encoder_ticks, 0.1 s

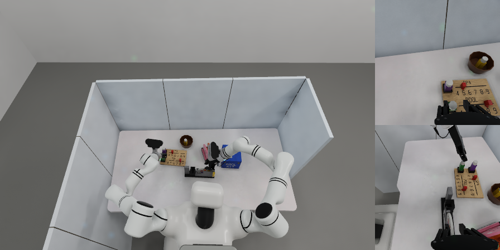R joints 62 81 -139 -72 -76 -58 129, 370 -38 152, 1 50 -87, 100 -4 -1, 25. L joints -26 -94 108 91 149 67 -208, 466 247 108, 54 -6 -84, -12 -99 -1, 37. Camera -181 45 1381, 57 3 -82, 2 -100 -2
2755,2965,472,1234,1185,1388,3515,25,1754,979,3280,3087,3744,2811,-315,37

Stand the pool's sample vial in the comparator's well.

2755,2965,472,1235,1185,1388,3514,26,1750,968,3280,3070,3755,2806,-328,38
